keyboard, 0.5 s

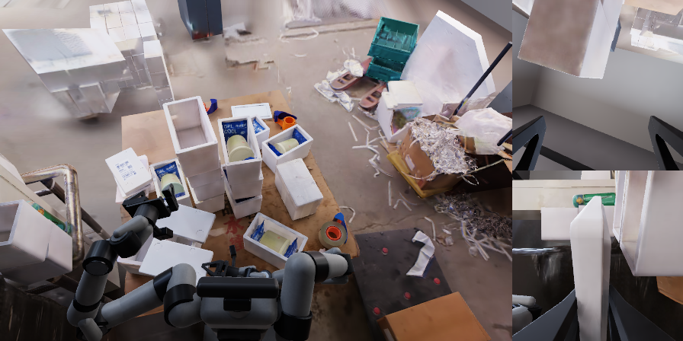R -174 1162 338, -97 -2 23, -2 100 -1, 21. L -272 735 432, -2 35 94, -95 28 -12, 89. Camera 1382, 2 82 57, 100 -2 0

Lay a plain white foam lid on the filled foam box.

R> d69 r13 w8 e2 x4 L> x1
